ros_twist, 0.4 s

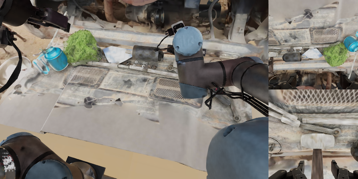R 591 13 132, 54 1 -84, -1 100 0, 57. L 373 360 445, 47 -2 -88, 2 100 0, 87. Camera 76 2 787, 41 24 -88, 27 -95 -13

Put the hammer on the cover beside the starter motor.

right_twist: {linear: {x: -0.014, y: -0.001, z: 0.044}, angular: {x: 0.00, y: 0.00, z: 0.00}}
right_gripper: {position: 0.079}
left_twist: {linear: {x: 0.000, y: 0.000, z: 0.000}, angular: {x: 0.00, y: 0.00, z: 0.00}}
left_gripper: {position: 0.087}
